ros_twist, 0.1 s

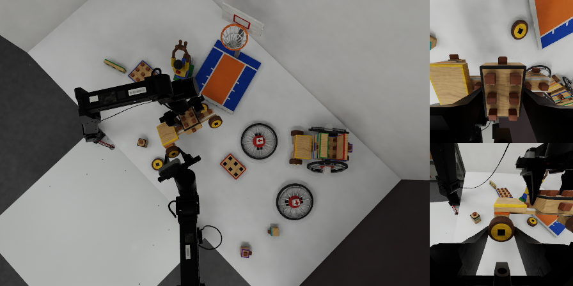R 190 -17 158, 29 81 -50, 95 -28 11, 51. L 318 26 184, -3 -42 -90, 95 -30 11, 63. Camera 244 -179 1233, 8 7 -99, 71 -70 0

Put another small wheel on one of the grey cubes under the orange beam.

right_twist: {linear: {x: 0.000, y: 0.000, z: 0.000}, angular: {x: 0.00, y: 0.00, z: 0.00}}
right_gripper: {position: 0.010}
left_twist: {linear: {x: 0.000, y: 0.000, z: 0.000}, angular: {x: 0.00, y: -0.03, z: 0.03}}
left_gripper: {position: 0.022}
